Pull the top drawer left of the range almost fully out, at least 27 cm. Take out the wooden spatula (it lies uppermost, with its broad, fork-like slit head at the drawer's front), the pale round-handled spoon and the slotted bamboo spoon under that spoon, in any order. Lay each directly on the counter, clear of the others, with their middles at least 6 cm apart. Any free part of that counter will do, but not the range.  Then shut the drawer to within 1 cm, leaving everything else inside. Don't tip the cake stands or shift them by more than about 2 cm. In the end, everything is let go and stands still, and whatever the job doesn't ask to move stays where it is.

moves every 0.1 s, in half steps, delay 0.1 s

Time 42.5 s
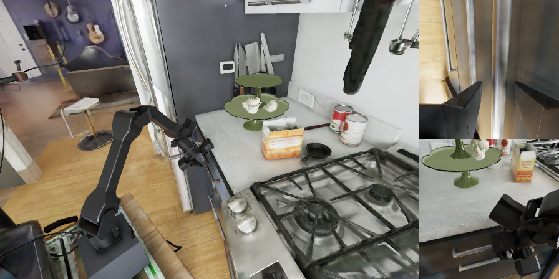C532 R482659445547587515583450525032

R504506504
R504506502
hold
hold
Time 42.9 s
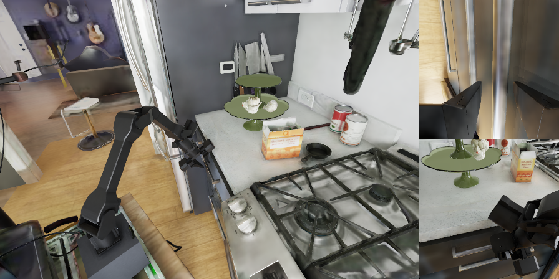C532 R483660445547587515583451525032

hold
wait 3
R500500500500500500468
R502498500500500500468
R500500498500500500483
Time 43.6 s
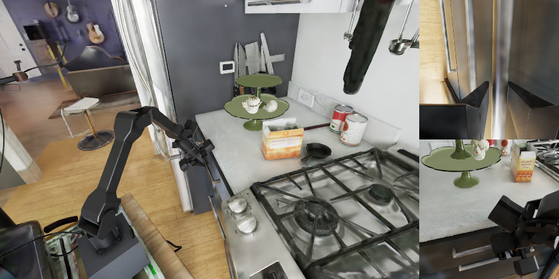C532 R483660445547587515583450525011

R500498502500500500488
R500500500500500500488
R502498500500500500488
R490500497
